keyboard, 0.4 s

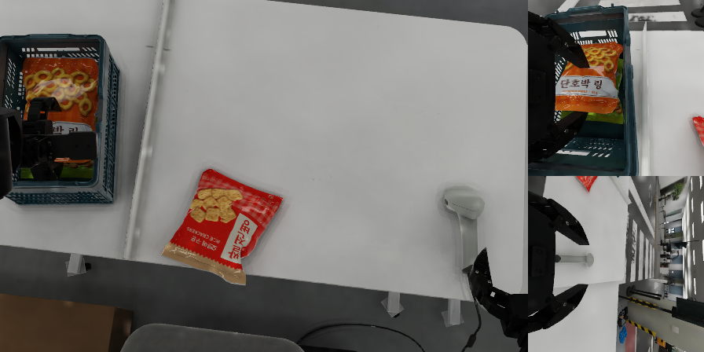R 417 1104 159, 4 53 85, 100 0 -4, 94. L -400 1217 393, 0 92 40, 0 40 -92, 94. Camera 1293, 0 97 25, 100 0 0

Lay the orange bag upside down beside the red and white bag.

R> x1 L> a1 r42 w8 i9
